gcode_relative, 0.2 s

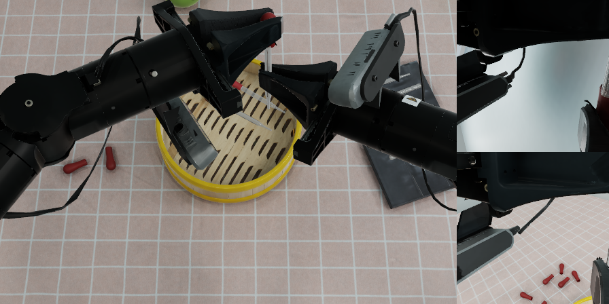R 264 -35 328, 51 84 -20, 82 -54 -20, 5. L 284 -24 389, 44 -89 -9, 85 45 -28, 10. Camera -14 6 865, 35 1 -94, -3 -100 -2

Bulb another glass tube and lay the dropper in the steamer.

T1 G91 G1 X0.0 Y0.0 Z0.0 A0.0 B0.0 C0.0 S0.0
T2 G91 G1 X0.0 Y0.0 Z0.0 A0.0 B0.0 C0.0 S0.0
